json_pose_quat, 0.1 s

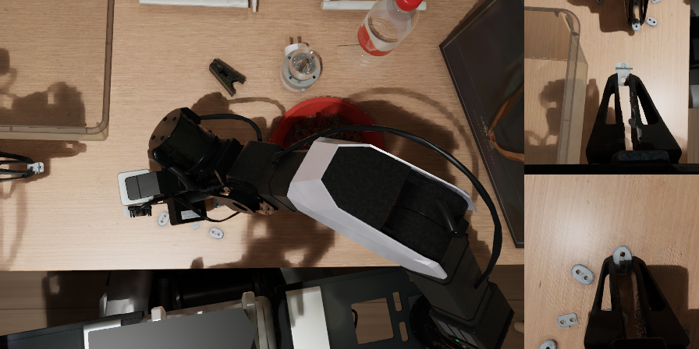R 223 61 36, -3 61 -79, 100 5 -1, 13. L 260 192 183, -4 -72 -70, -100 6 -1, 8. Camera 149 -19 850, 10 -9 -99, -14 -99 8
{"right": {"position": [0.223, 0.061, 0.036], "rotation": [0.237, -0.653, -0.684, -0.222], "gripper": 0.013}, "left": {"position": [0.260, 0.192, 0.183], "rotation": [0.281, 0.630, -0.671, 0.270], "gripper": 0.008}}

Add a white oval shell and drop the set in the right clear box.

{"right": {"position": [0.227, 0.065, 0.074], "rotation": [0.250, -0.656, -0.670, -0.243], "gripper": 0.008}, "left": {"position": [0.275, 0.190, 0.182], "rotation": [0.283, 0.631, -0.670, 0.269], "gripper": 0.003}}
